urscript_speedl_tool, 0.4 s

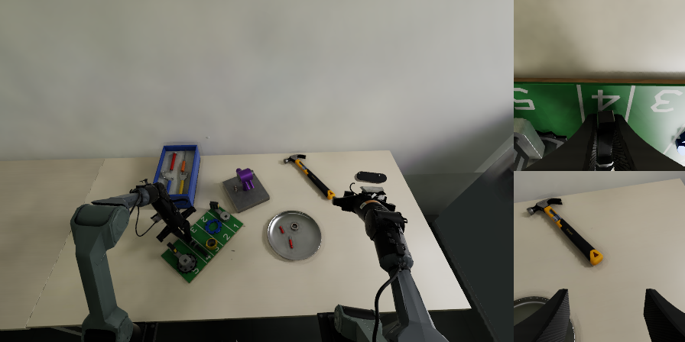R 295 629 427, 12 64 76, 99 1 -16, 56. L -260 872 412, 34 90 -29, 63 1 77, 11. Camera 895, 0 77 64, 100 0 0

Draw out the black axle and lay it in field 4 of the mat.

speedl(in_tool([0.000, 0.000, 0.000, 0.00, 0.00, 0.00]), a=5) # right
rq_move(112) # right
speedl(in_tool([-0.001, -0.001, 0.002, 0.00, 0.00, 0.00]), a=5) # left
rq_move(255) # left
